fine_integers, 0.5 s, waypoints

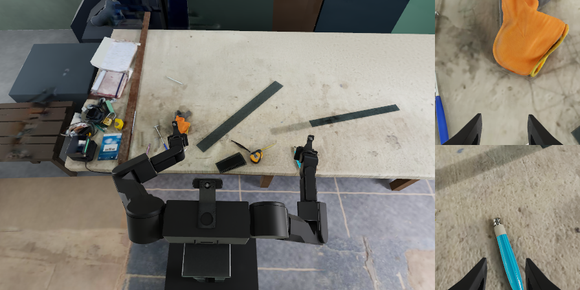R 450 -474 119, 69 -14 -71, -21 -98 -1, 31. L 531 193 86, 64 13 -76, 20 -98 1, 38. Camera -190 -35 1278, 50 1 -87, 2 -100 0
45048,-47405,11863,28211,-3059,11724,3128,53088,19286,8599,-28719,-3007,-10693,3755

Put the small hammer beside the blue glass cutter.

45045,-47383,11836,28218,-3071,11720,3232,53977,25763,8036,-27811,-5627,-10149,3275
